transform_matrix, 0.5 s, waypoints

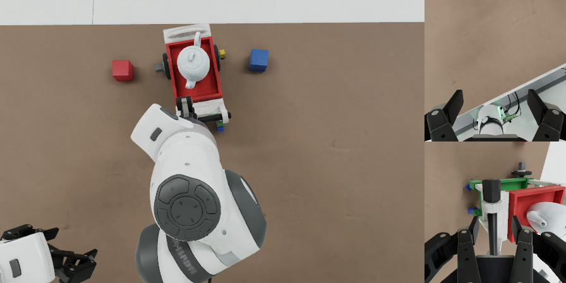R 567 47 267, 43 6 -90, 89 12 43, 51. L 328 265 304, 1 -15 -99, -43 -89 13, 88. Camera 454 0 873, 12 0 -99, -1 -100 0
right matrix: -0.138 0.893 0.428 0.567 0.990 0.125 0.059 0.047 -0.001 0.432 -0.902 0.267; gripper: 0.051
left matrix: 0.902 -0.431 0.009 0.328 -0.424 -0.893 -0.152 0.265 0.073 0.133 -0.988 0.304; gripper: 0.088

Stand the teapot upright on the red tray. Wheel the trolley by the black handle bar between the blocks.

right matrix: -0.134 0.897 0.422 0.487 0.991 0.125 0.049 0.034 -0.009 0.425 -0.905 0.359
left matrix: 0.903 -0.431 0.011 0.328 -0.424 -0.893 -0.152 0.265 0.075 0.133 -0.988 0.304; gripper: 0.087
